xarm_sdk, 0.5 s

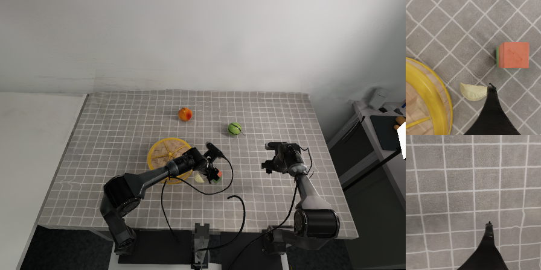R 255 -323 137, 12 -11 -99, -4 -99 11, 53. L 255 -32 137, 25 -26 -93, -72 -70 0, 52. Camera -163 18 1023, 56 -2 -83, 0 -100 3
right.set_servo_cartesian([255.3, -323.1, 137.5, 173.9, -7.0, -1.4])
right.set_gripper_position(456)
left.set_servo_cartesian([255.3, -31.6, 137.0, -179.8, -21.2, -45.9])
left.set_gripper_position(445)

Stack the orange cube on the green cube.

right.set_servo_cartesian([255.1, -322.8, 137.4, 173.9, -7.1, -1.3])
right.set_gripper_position(463)
left.set_servo_cartesian([257.1, 118.5, 146.1, -180.3, -13.8, -28.1])
left.set_gripper_position(447)
